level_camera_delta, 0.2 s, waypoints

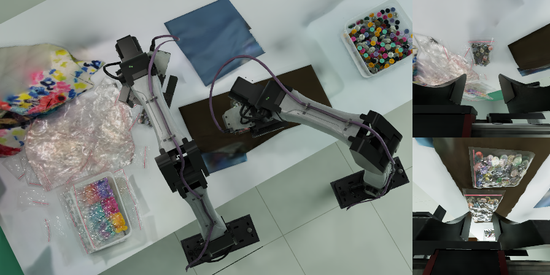R 182 1305 231, 1 100 0, -33 0 94, 50. L -166 1282 246, 1 100 -2, 96 -1 -27, 83. Camera 1365, 0 99 12, 100 0 0

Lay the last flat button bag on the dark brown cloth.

R511500504500500501459 L498537500501498500501
